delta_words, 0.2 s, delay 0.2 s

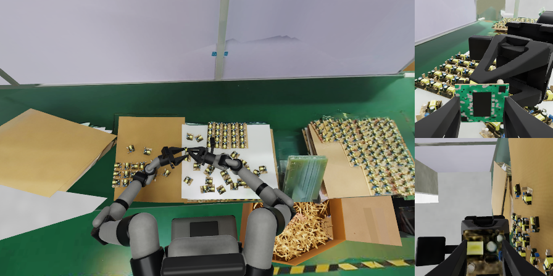R -78 1047 391, -93 2 37, 1 100 -3, 29. L -98 1049 385, 93 0 35, 35 0 -93, 36. Camera 1163, 1 91 40, 100 -1 0

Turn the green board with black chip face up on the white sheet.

R left 1 near 2 tipaway 0 close 29 L right 0 tipaway 0 open 17
